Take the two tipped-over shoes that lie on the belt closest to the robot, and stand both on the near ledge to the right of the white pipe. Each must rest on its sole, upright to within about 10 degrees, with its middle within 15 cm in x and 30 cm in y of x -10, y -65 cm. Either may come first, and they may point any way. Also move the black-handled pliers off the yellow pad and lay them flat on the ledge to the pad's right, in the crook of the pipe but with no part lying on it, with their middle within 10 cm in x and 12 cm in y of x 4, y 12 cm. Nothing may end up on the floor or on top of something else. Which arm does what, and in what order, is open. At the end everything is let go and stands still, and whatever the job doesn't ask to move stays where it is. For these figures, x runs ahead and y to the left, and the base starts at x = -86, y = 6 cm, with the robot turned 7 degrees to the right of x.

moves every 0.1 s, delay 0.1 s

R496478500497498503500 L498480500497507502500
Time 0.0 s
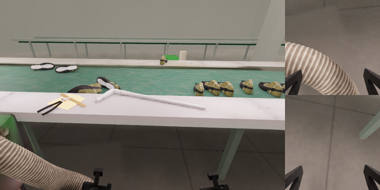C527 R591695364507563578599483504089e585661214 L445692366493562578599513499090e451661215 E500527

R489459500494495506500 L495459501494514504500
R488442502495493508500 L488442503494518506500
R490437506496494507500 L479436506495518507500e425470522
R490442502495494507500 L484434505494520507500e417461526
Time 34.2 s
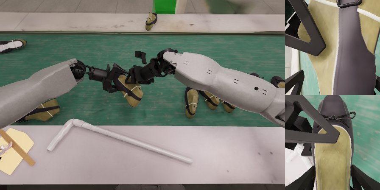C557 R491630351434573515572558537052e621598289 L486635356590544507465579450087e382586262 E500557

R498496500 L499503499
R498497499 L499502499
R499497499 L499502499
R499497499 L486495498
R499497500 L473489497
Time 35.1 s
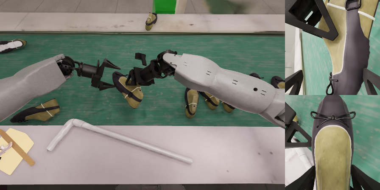C557 R491632350434574514573558537052e621598289 L474626357590542509468580450087e377580257 E500557

R498492502 L462499490497498505500
R498492502 L471504491498499505500
R512493495502498500490 L467509492497495507500e489494480
R526495488503497498490 L465513490495492508500e488493476
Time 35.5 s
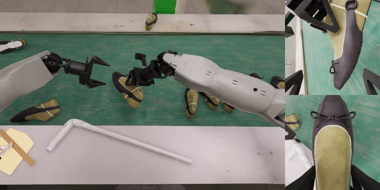C557 R491631349434574514572558538052e623597287 L463622356589545511467579448087e373576251 E500557

R536497482503496497490 L461515487493490509500
R529501491503499497490 L471521485493494508500
R527502490503499497490 L470520487494493508500
R528502485503497497490 L469517488494491508500
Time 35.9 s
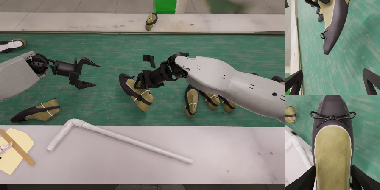C557 R503631345436575515573553543052e632595282 L452623354584551519469574440087e369572244 E500557

R532500478502495497490 L466517485493490509500
R526502487501498497490 L474515487494494507500
R528504490502499496490 L470516487494493507500
R530503486504498496490e527480485 L468518487493491508500
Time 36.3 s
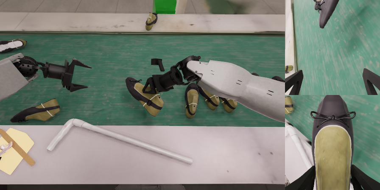C557 R512630339438577515572549548052e641591277 L443624352578557527472569434087e366568237 E500557

R534501478503496497490e532476481 L464519484492490509500
R528500488502498497490 L474516486494494507500
R529498496504499497490 L471515487494493507500
R530499490504498497490 L468517486493492508500
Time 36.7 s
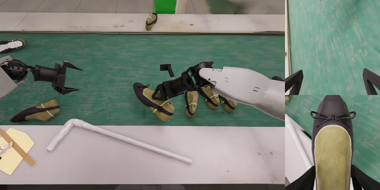C557 R523631334440578515572545553052e650585271 L433625350570563532475564427087e363565232 E500557

R533499479503496497490e528477477 L463518483492490509500
R527502487502498497490e521477485 L474516485494494507500
R529501492503499496490 L472515486494493507500
R531495493505499497490 L469516486493492508500
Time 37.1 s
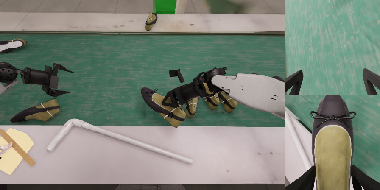C557 R533631327442580514570541558052e658579263 L423627348562570537480559422087e362561226 E500557

R534497483504497497490 L464517483492490509500
R528502487502499497490 L475516485493494506500
R529505489502499496490e516481480 L471515485493493506500
R531504486503498496490e518479477 L468516485493491507500
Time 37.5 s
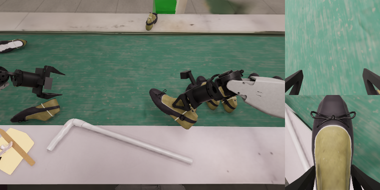C557 R543631322443581515569537562052e665574255 L413629346553575539485554417087e361559222 E500557

R535499481503497496490 L463517483492489508500
R528496493504500497490 L473515484493493506500
R530501493503500496490 L472514485493493506500
R530502486503498497490 L469514485492492507500
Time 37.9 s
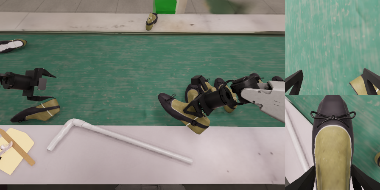C557 R553630317446582517568531566052e671568245 L403630344543580541492549413087e360556219 E500557

R535502479502497497490 L463516483491490508500
R529504487502499496490 L473514485493493506500
R530505490502500496490 L471513485494493507500
R530503486503498497490 L468515483493491507500
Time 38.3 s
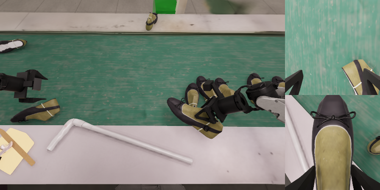C557 R563630311448583517566527570052e675563234 L394632342533585541499544410087e360555216 E500557

R535502480503497497490 L463516482491489508500
R530504488502500496490 L472514483492493506500
R529503490503501496490 L472513485493493506500
R529502486503498497490 L468514484493491507500
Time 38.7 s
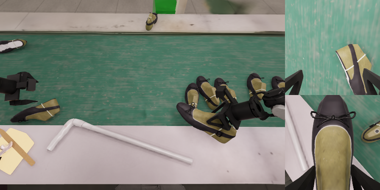C557 R573630306450585518564522574052e678559223 L385634339523589540507539408087e359553214 E500557

R535502480503497497490 L463515482492489508500
R530505487502500497490 L471513483493493506500
R530504489503501496490 L473517484493493505500
R529502486503499497490 L470523483492492506500
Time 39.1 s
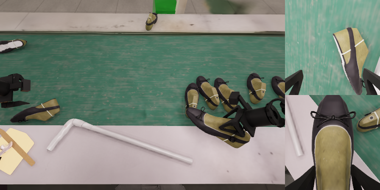C557 R583630300452586519561518577052e680553211 L374635337513592538515536408087e359553213 E500557

R535502480503498497490 L465527481491490508500
R529504487502500497490 L475522483493493506500
R529504488503500496490 L487529487495497503500
R529502486503498497490 L492539489495498502500
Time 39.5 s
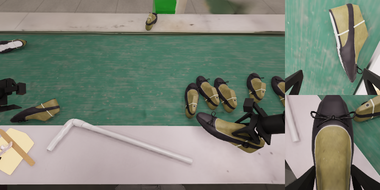C557 R593630295454586520558513580052e680548199 L364641335502594535522534409087e359554214 E500557

R535502481503498497490 L492550487494498502500
R531504487502501496490 L495539486494499501500
R531504487503500496490e496477476 L497521489496500501500
R531503484503498497490e494474475 L497509491497500501500
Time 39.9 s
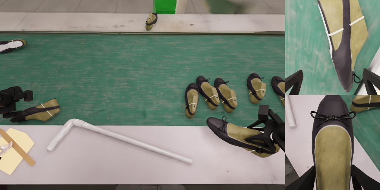C557 R603630289456587521556508583052e678542189 L364654333502595532524531408087e360557216 E500557

R538503479504497497490 L497506492497500501500
R534506482501501496490 L496506491496500501500
R530509488502501496490 L497506490496500501500
R530513488503499496490 L497506490497500501500
